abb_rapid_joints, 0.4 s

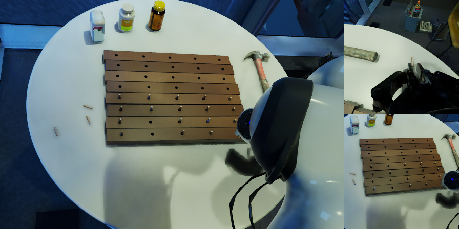R joints -11 35 -21 -123 -110 159 -26, 489 -365 33, 21 -68 -70, -96 -29 -1, 18. Camera 105 192 850, 48 -22 -85, -6 -98 21
MoveAbsJ [-11.1,34.8,-21.2,-122.8,-109.9,158.9,-26.0], vmax, fine, tool0;
g_MoveTo 17.9;

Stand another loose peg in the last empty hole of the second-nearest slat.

MoveAbsJ [-12.5,37.8,-21.4,-119.6,-107.8,159.8,-28.0], vmax, fine, tool0;
